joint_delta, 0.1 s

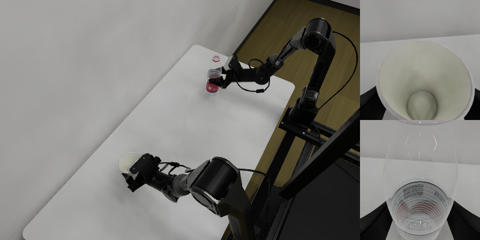R joints 4 101 -26 0 -43 -2, 393 -274 118, 89 9 -44, 10 -99 0, 64. L joints -4 110 -38 0 -40 0, 439 270 90, 86 -8 -50, -10 -100 0, 78. Camera 103 502 935, 30 -49 -82, -85 -53 1

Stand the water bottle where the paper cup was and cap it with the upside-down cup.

R498435487493561502486 L500389477499630500498
